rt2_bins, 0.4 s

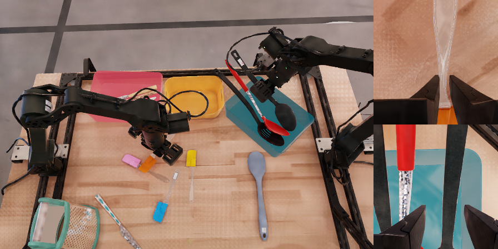R 238 -258 98, 19 16 -97, 66 -75 0, 35. L 49 115 33, 0 2 -100, -63 -78 -1, 8. Camera -291 3 902, 45 1 -90, -2 -100 -2

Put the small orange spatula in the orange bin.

0 73 136 142 101 130 228 142 142 118 178 123 126 115 252
